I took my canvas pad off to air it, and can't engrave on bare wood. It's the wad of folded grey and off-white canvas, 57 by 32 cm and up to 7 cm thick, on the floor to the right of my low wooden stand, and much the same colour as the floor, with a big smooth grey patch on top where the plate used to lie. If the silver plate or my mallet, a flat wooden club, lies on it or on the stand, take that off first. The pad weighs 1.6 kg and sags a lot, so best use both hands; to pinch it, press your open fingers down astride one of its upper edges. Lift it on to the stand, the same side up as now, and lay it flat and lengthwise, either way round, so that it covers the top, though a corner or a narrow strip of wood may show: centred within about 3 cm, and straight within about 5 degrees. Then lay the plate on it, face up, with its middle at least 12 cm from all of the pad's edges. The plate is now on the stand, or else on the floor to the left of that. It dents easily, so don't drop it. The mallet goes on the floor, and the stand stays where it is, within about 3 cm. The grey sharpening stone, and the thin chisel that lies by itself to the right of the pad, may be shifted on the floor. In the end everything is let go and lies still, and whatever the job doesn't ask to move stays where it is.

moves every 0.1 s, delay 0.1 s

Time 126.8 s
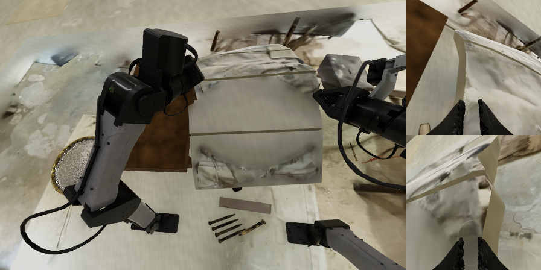C563 R553586314460543581579560508013 L476584342519555581587452512014

R449486521507510494490 L452488526503509494490
R448487524509510493490 L451490529505509493490
R448485527511510493490 L452491532506509491490
R448484527513510493490 L454491534507509490490
R449483526514511493490 L456489535508510489490
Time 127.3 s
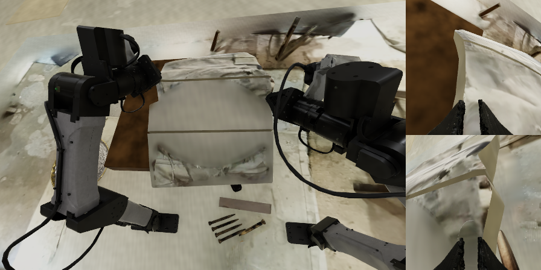C563 R525589317459549577579561504013 L449585345517560578589456515014

R450483524515511493490 L457489535509510489490
R450484523515510493490 L457491535509511488490
R450488522514510494490 L458495535509511488490
R450491521514510494490 L459500537509512488490
R450495520513510494490 L459505539508513487490
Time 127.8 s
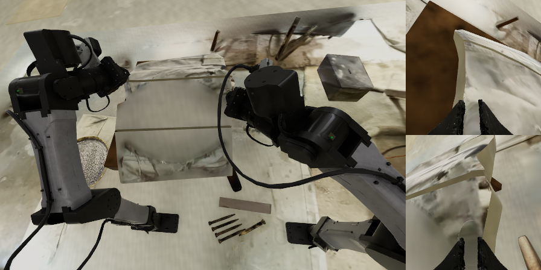C563 R501591322460548578580559505012 L423585348513560579589457517014

R450498519513510494490 L460510542508514486490
R450500518512510494490 L461514544508515486490
R449501516512510495490 L460513543508515486490
R455503513512509495490 L466515539508515486490
R462507510511509496490 L472517535508515486490
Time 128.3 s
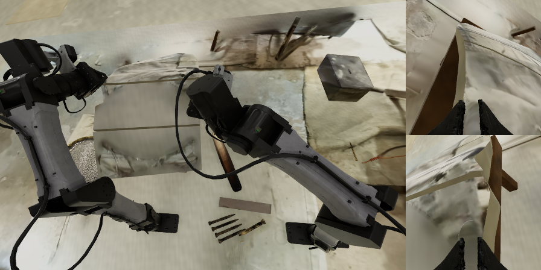C563 R478596328462547580581558505012 L401591353512560579589457519014

R476513506511508495490 L485525529508515486490
R484518504511507495490 L494531528507514485490
R491526504510506495490 L500539526507513485490
R495526502510506495490 L504538521507512486490
R500519498511505495490 L508530515508511486490
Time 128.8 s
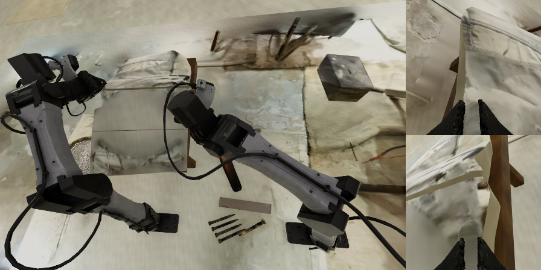C563 R469608331465546581582557503012 L392602358515559579589457515014

R502519497509505496490 L509528514506511486490
R502520497508505495490 L509532515503511485490
R501521498507505494490 L508537516501511484490
R501520497505504493490 L508536515499511484490
R502519497504504491490 L508533515498510484490
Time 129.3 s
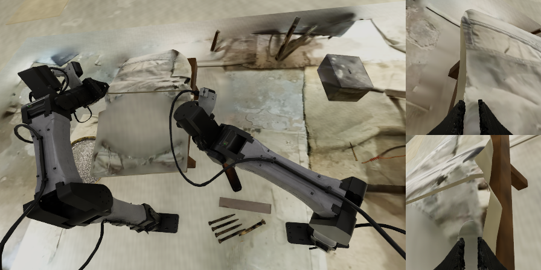C563 R469611331463540584579561506012 L392606357515553584590457511014

R502519496503504490490 L508529514497510484490
R502519496503505490490 L508528514497510485490
R502519496503505490490 L508528514497510485490
R502519496503505490490 L508528514497510485490
R503518497502504490490 L509528514497510485490
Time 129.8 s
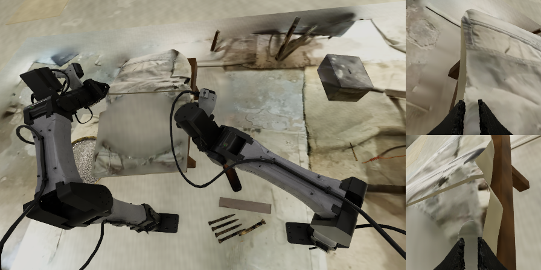C563 R469611331464538585579561506012 L392606358515553584590457511014

R504518498501504490490 L510527514498510485490
R505518499500503491490 L511523513498510487490
R505518500499503491490 L510518511499509489490
R505517499498502492490 L509516509498507490490
R505516499498502492490 L509515507498506491490
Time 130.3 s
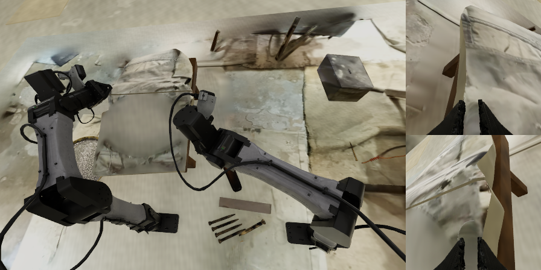C563 R469612331466536587580560507012 L392609359521552583588452507014

R505516499498502492490 L508515507498506491490
R505516499498502492490 L508515507498506491490
R505516499498502492490 L508515507498506491490
R505516499498502492490 L508515506498506491490
R504516499498501492490 L508515506498506491490
R505516499498501492490 L508515506497506492490
R504516499498501492490 L508515506497506492490
R504516499497501492490 L508515506498506492490
R504516499497501492490 L508515506498506492490
R504515499497501492533 L508515506497506492533
R504516499497501492533 L508515506497506492533
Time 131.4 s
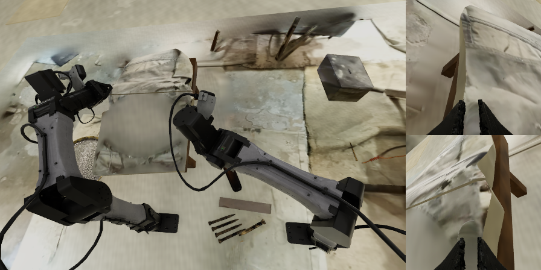C563 R469612331467535587580559506016 L392609360522551583587452507017

R503515498498500493525 L509516504497506492524
R497509498498498496500 L512520496493507492500
R494506498499497498500 L513516492493506493500
R493502499500497499500 L511514490493504495500
R496498498500497500500 L505510490492503496500
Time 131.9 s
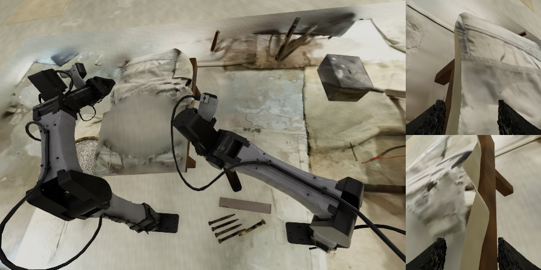C563 R472615331472539588584555502044 L393609364526546585585448502045

R500494497500497500500 L499507489492502497500
R509485495 L486496487493501498500
R518477492500497500500 L477485485494500499500
R535470487499496498500 L468486472494496498500
R549464480499495498500 L465495459493493497500
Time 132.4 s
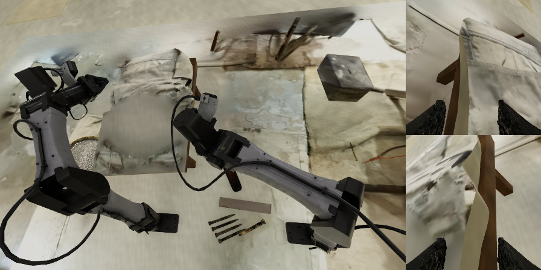C563 R473615330472540587584554503044 L386605362527547584585447503045

R567465478499496497500 L464514442490488495500
R575465478499496497500 L464520432491484495500
R578474478499495496500 L467522424492482495500
R572482476498493495500 L468516424494482497500
R564490475497491495500 L466515429496482498500
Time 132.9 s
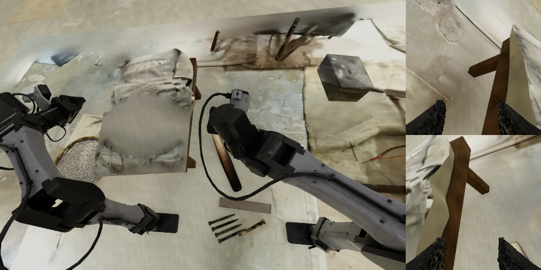C563 R497609323473546584588548502045 L365611342511552585578442526045

R559492476496491495500 L465518432496482498500
R548492478497491496500 L465524435495483498495
R540492479498491497500 L464525437496484499495
R528493482499492498500 L464527439496485499500
R522494484499493499500 L465529441496485500500
